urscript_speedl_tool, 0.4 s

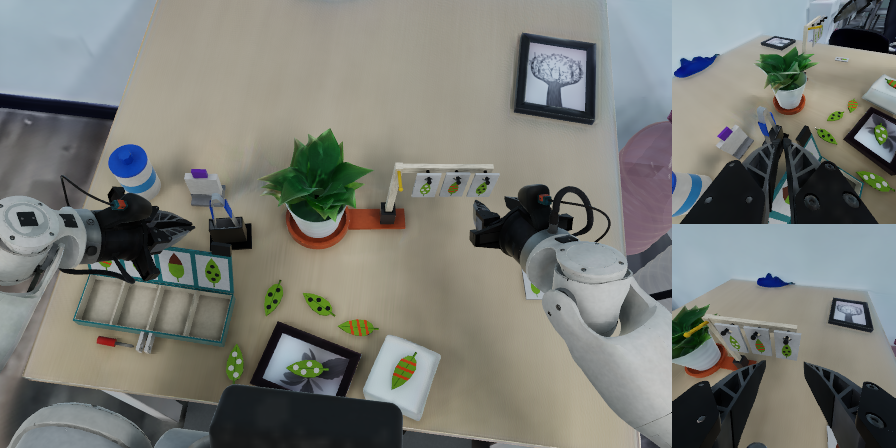R 244 806 417, -20 60 78, 98 6 21, 45. L -235 820 388, 64 66 39, 45 8 -89, 4. Camera 988, 0 90 43, 100 0 0

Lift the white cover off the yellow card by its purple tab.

speedl(in_tool([0.000, 0.000, 0.000, 0.00, 0.00, 0.00]), a=5) # right
rq_move(113) # right
speedl(in_tool([0.001, -0.051, 0.018, -0.14, -0.16, 0.17]), a=5) # left
rq_move(177) # left
